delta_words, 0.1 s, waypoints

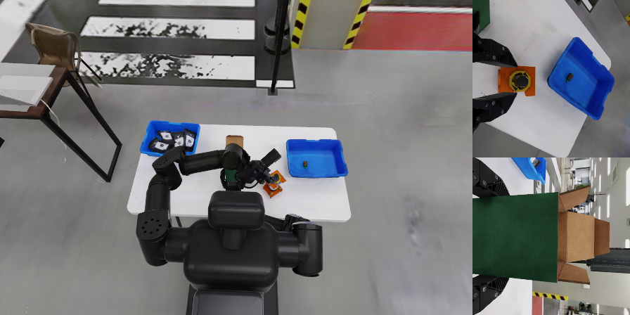R -19 1217 650, 3 10 99, 100 -1 -3, 93. L 159 1100 539, 47 82 33, 56 2 -83, 43. Camera 1323, -1 86 50, 100 1 0

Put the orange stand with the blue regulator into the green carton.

R tipaway 0 close 41 L right 5 down 6 away 1 tipaway 0 open 1
